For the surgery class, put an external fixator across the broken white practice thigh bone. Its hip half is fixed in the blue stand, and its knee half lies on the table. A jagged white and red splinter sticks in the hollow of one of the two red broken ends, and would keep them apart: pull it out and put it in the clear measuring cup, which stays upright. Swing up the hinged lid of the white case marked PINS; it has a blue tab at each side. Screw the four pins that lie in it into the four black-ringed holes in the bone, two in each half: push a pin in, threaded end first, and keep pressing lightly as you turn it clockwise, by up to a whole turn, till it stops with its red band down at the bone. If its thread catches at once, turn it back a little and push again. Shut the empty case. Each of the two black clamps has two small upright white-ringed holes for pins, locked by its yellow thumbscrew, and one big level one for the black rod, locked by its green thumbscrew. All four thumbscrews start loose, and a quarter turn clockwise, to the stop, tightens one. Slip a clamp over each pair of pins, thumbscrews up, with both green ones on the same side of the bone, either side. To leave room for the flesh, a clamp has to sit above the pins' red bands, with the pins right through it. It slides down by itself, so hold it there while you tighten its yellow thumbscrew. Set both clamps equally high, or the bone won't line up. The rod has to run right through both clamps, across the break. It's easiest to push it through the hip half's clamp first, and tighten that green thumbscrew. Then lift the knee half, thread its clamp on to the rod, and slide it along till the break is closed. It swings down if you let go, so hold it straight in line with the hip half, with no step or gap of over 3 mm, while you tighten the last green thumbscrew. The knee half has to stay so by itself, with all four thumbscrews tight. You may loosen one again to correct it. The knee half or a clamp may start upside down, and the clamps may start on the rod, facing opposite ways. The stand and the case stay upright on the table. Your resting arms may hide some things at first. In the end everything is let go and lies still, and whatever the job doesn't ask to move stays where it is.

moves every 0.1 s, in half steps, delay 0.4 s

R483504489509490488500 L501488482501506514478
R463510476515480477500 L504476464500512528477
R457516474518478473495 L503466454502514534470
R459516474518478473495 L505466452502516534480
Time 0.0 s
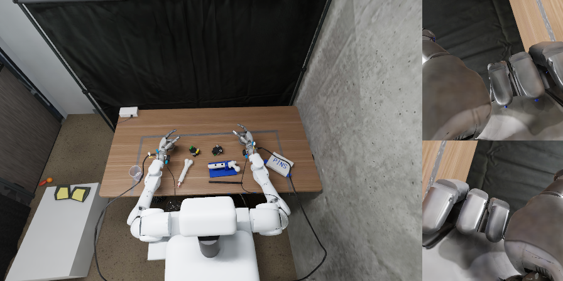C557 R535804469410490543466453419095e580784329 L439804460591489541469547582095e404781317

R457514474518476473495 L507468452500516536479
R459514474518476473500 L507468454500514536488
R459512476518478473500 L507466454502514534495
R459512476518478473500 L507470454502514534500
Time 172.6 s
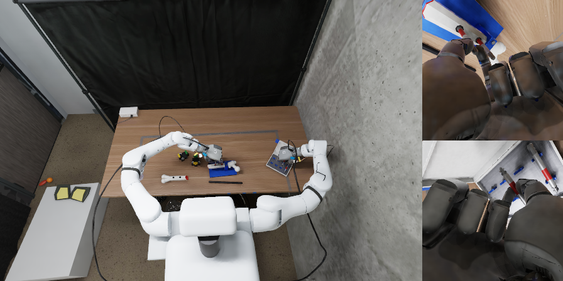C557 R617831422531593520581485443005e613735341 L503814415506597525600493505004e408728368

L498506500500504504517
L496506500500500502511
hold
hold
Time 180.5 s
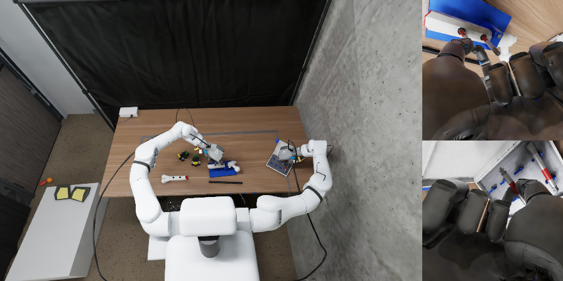C557 R617831422531593520581485443005e613735341 L502814415504597525599500484004e419725373

L498502502500500500517
L498502502500500500517
L498500502500500500510
L506498496
L506498496
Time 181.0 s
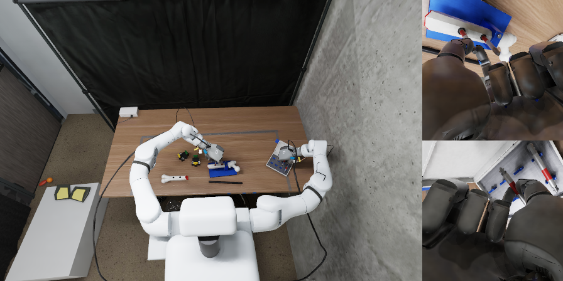C557 R617831422531593520581485443005e613735341 L502814415504597525599501484006e419725373

L504498496
hold
L502500498500484500500
L502500500500468500500
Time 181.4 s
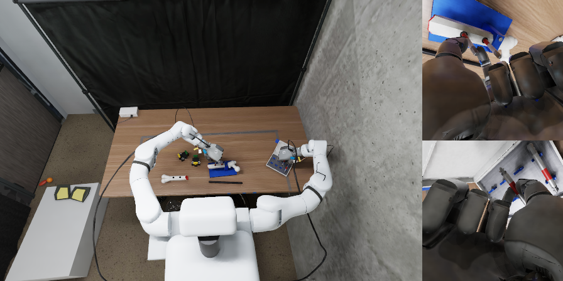C557 R617831422531593520581485443005e613735341 L501815416503597526599501484016e419725373

L498500500500464498500
L498498498500464498500
L498498496500462500500
L500498494500462500500
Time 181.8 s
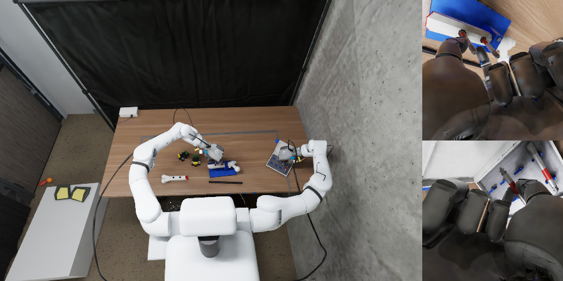C557 R617831422531593520581485443005e613735341 L502815416500597525600502495016e415727371

L500498494500464498500
L500498494500464498500
L502498494500462500500
L504498492500462500500
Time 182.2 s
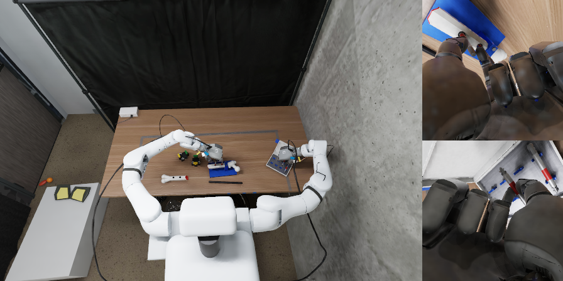C557 R617831422531593520581485443005e613735341 L501814416493597524597501523016e404731366

L505500490500464498500
L502500492500464498500
L502500492500462498500
L506500492500462498500
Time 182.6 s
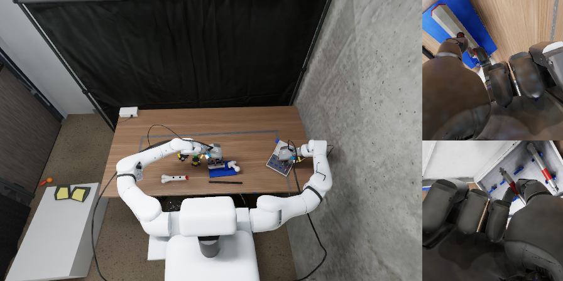C557 R617831422531593520581485443005e613735341 L501814417486597522587501548016e397735360

L507500490500464498500
L507500490498464498500
L507500490498464498500e520546493
L508500492500462500500e528548496
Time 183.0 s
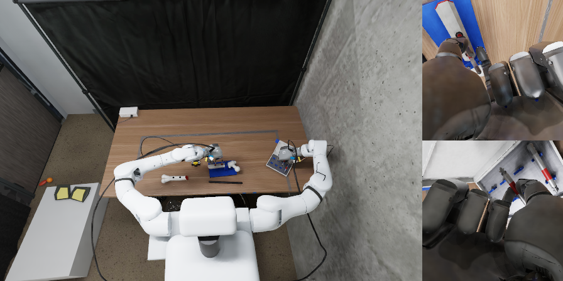C557 R617831422531593520581485443005e613735341 L501814417481596518571501571016e395741356

L511502491498462498500
L513504489498464496500
L507506490498464498500
L507508488498464500500
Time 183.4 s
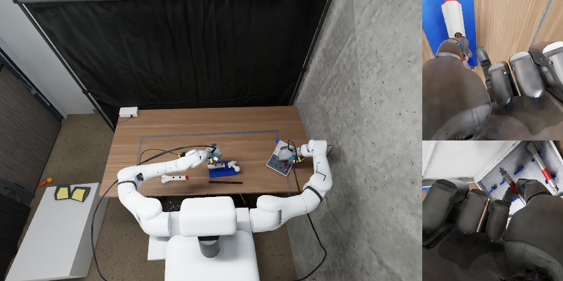C557 R617831422531593520581485443005e613735341 L500814417476596513549500587016e398747355

L508506492498478500500
L506506492498494498500
hold
hold
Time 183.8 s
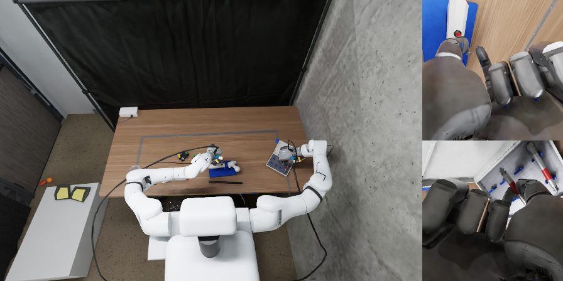C557 R617831422531593520581485443005e613735341 L500814417474596507524500597016e405754356

hold
hold
L502496500
L502492498
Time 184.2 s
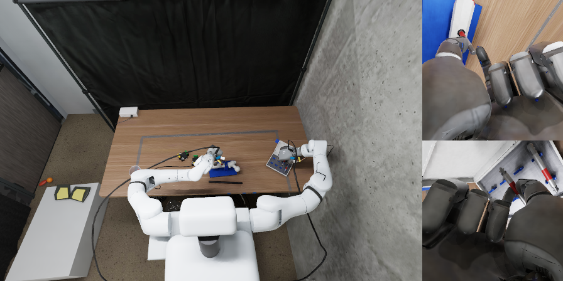C557 R617831422531593520581485443005e613735341 L501815416475597505522500598016e408756357

L502494498500500500483
L502494500500500500483
L502496500
hold
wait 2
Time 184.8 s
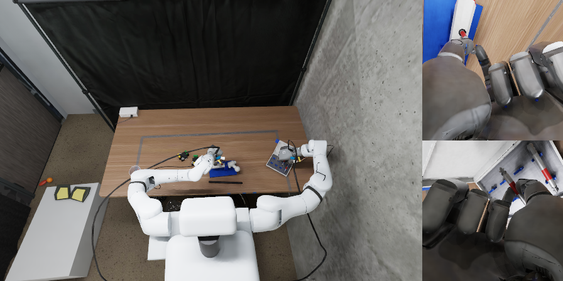C557 R617831422531593520581485443005e613735341 L501814415475597505522501598004e408755357

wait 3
L500500502
L500502502
L500502502498514498499
L500502502496530498499
L496500502498536500499
L496500502500534500499
L500500500500500500499
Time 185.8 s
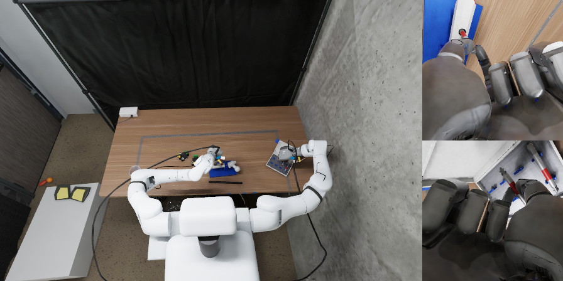C557 R617831422531593520581485443005e613735341 L502814416476597505525501597004e406754356

L500500500500500500499
L502502498500506500499
L500500500
hold
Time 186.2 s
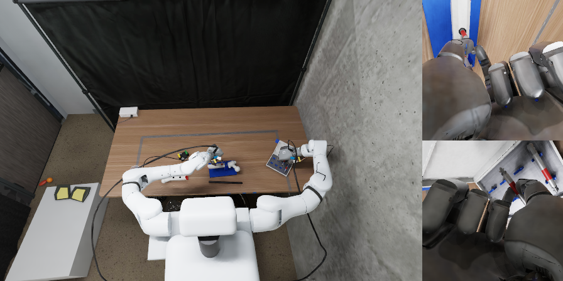C557 R617831422531593520581485443005e613735341 L502814416477597508540502591004e401751355

hold
L500502500
L498504500
L498504500500516500499
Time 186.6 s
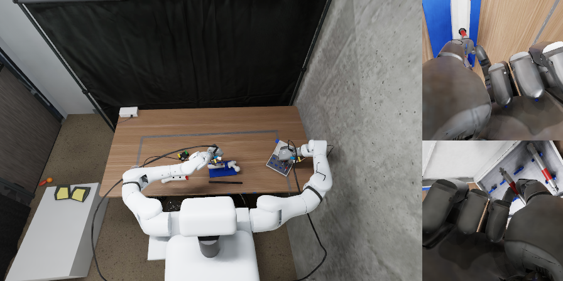C557 R617831422531593520581485443005e613735341 L502814416477597508542502590004e400750355

L500504500500532500499
L498502500500538500499
L498502500500538500499
L498502500500538500499
L498502500498540500499
L496502502498540500499
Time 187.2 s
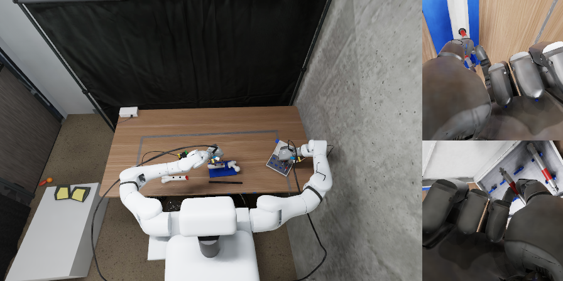C557 R617831422531593520581485443005e613735341 L502814416479597513558502581004e398746355

L496502502500538500499
L498502500500538500499
L498502502500538500499
L498502502500538502499
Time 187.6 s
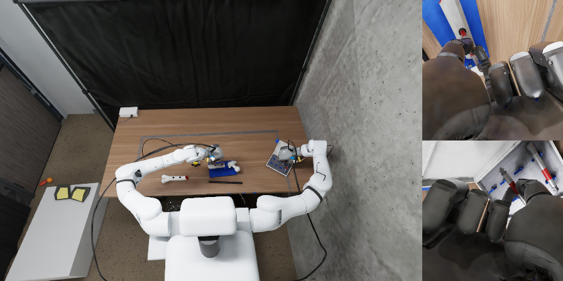C557 R617831422531593520581485443005e613735341 L502814415484597518579502562004e396741357

L498502502498538502499
L498502502498538502499
L498502502498538500499
L496500502500538500499
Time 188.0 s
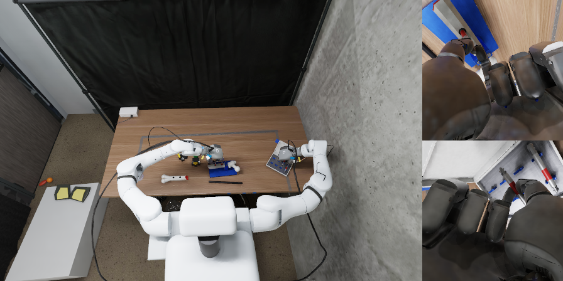C557 R617831422531593520581485443005e613735341 L502815415489597522592502538004e400736362

L498500500500538500499
L498500502498536502499
L498500502498536502499
L498500500498538502499
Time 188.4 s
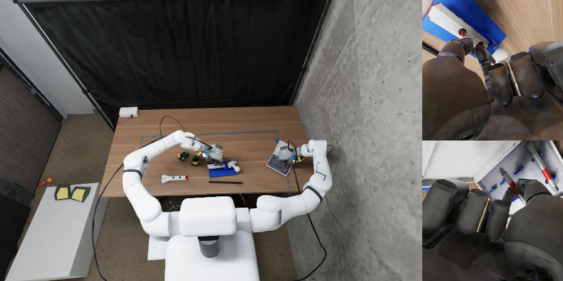C557 R617831422531593520581485443005e613735341 L502815415496597524599501510004e409732368

L498500500498538502499
L500500500500500500499
L500500500500500500499
L498500498500508498499
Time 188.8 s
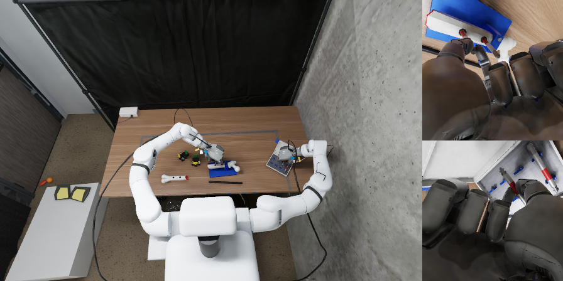C557 R617831422531593520581485443005e613735341 L502815415503597525598502482004e419728373

hold
hold
hold
hold
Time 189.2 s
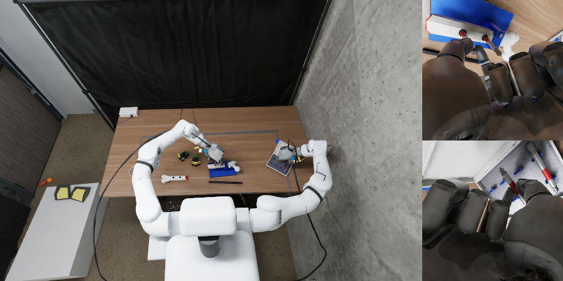C557 R617831422531593520581485443005e613735341 L502815415504597525597502475004e423726374

L500500500498500500517
L500500500498500500517
L500500500500500500510
L496502502
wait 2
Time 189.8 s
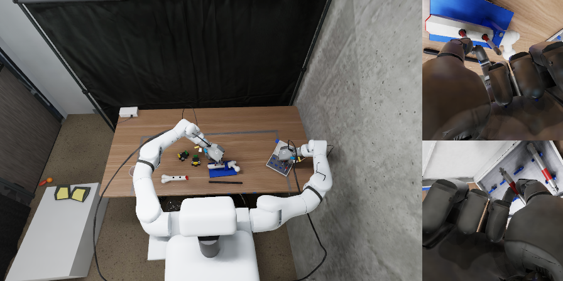C557 R617831422531593520581485443005e613735341 L503815415505597524597501475015e425726374

hold
L500500500500484500500
L500500500500468500500
L496500496500462498500
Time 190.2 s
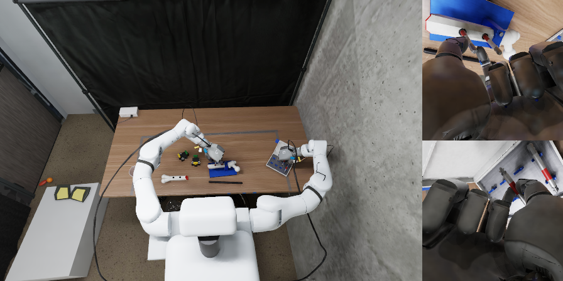C557 R617831422531593520581485443005e613735341 L502815415504597524597502475016e422727374

L498498496502462498500
L498498494502462498500
L500498494500462498500
L498500494500462500500
L500500494500462500500
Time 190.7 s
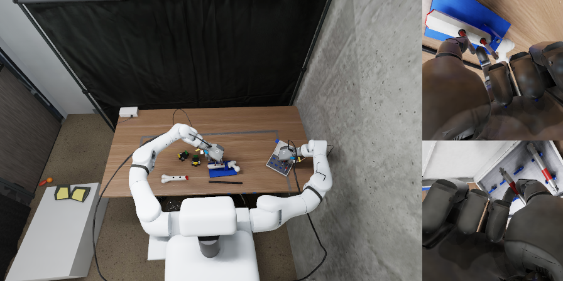C557 R617831422531593520581485443005e613735341 L502814416498597525600502501016e413731370

L502500492500462498500
L503502490500462498500
L501502490500462498500
L503502490500462498500
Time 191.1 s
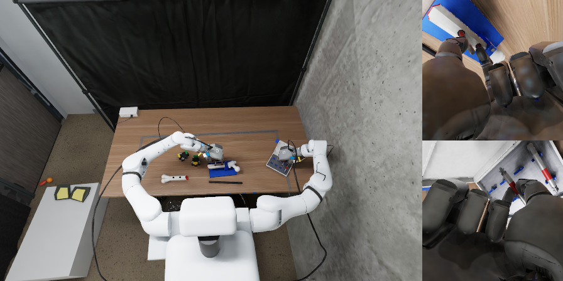C557 R617831422531593520581485443005e613735341 L502814416491597524596502529016e403736363

L503502490498462498500
L505502488498462498500
L505502490498462498500
L507504490498462498500
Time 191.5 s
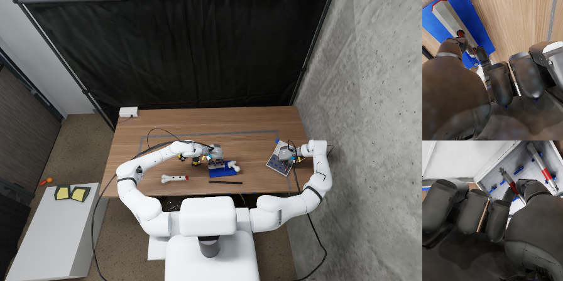C557 R617831422531593520581485443005e613735341 L501814416485596522584501554016e397741357

L507504490500462498500
L509504488500462498500
L509504486498478498500
L509504486496496500500
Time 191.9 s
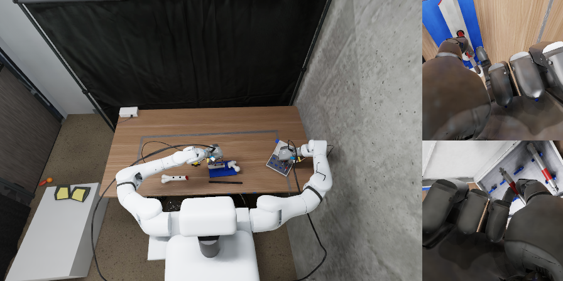C557 R617831422531593520581485443005e613735341 L501814417480597516565501576016e396747353

L500502494
hold
hold
hold
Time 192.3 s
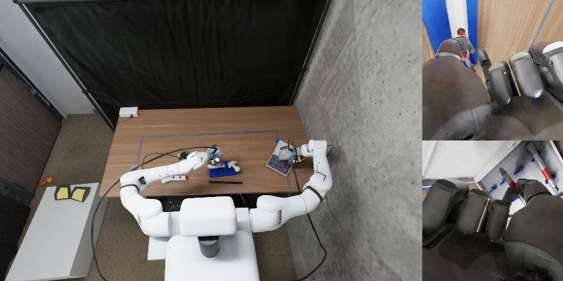C557 R617831422531593520581485443005e613735341 L502815415478597513552500586016e398752352

L498500502
L496498504
L496498504500498500483
L498498502502498500483
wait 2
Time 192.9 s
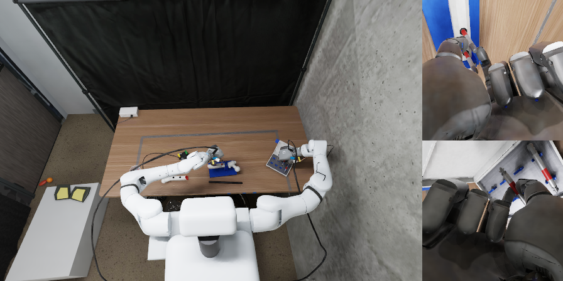C557 R617831422531593520581485443005e613735341 L502815415478597512552501585010e398752352

hold
hold
hold
hold
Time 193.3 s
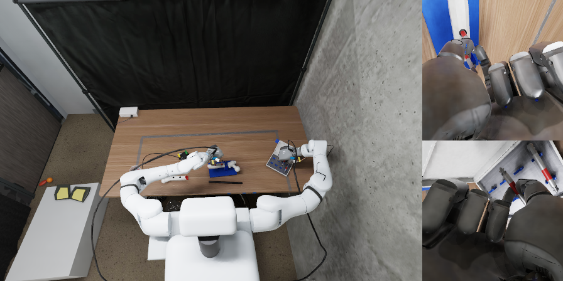C557 R617831422531593520581485443005e613735341 L502815415478597513552501586005e398751352

hold
L500502502
L502502502
L502502502500516500499
L502502500500532500499
L498502502500540500499
L498502502500540500499
L500500500500500500499
L500500500500500500499
L504500496500508498499
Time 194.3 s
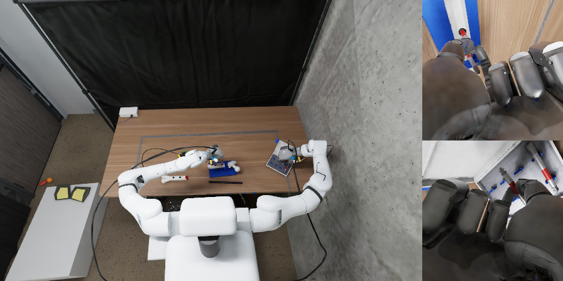C557 R617831422531593520581485443005e613735341 L502815415481597517566500575004e396749353

L500500498498506500499
hold
hold
hold
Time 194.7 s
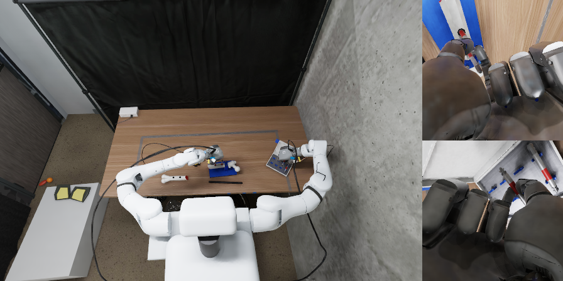C557 R617831422531593520581485443005e613735341 L502815416482597519571499570004e395747353

hold
R486474495 L502500498500502500517
R474448491 L502500498500502500517
R478452493500498502500 L502500498500500500510
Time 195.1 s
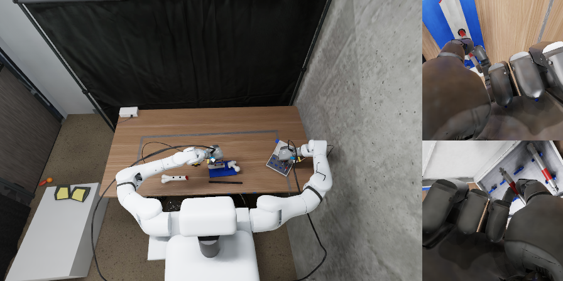C557 R617831422531593520581485443005e614734340 L502815416482597519571500570004e395746353

R464472492498498502500
R440482491494498504500
R426480492494496506500
R428482492494498506500
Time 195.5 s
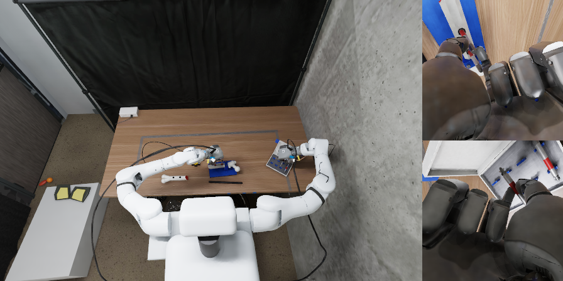C557 R614824421530593520581486443005e615732338 L502814415482597519571500570016e395746354

R426484494492498504500
R426486492492498504500
R450490497
R454490495496498504500 L500484500
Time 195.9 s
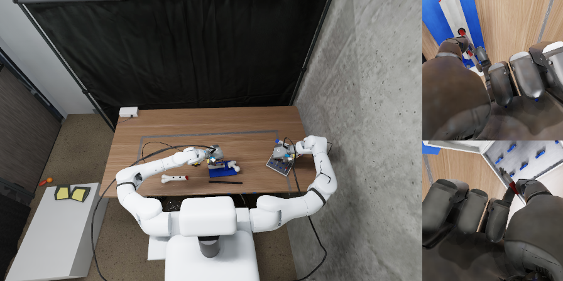C557 R601820419527595515582486444005e616731337 L502814415482597519571500570016e395746354

R442490491494498504500 L500468500
R424484494494496506500 L500454504
R454490497 L498466508
R454492495496498502500 L492474502506498494500
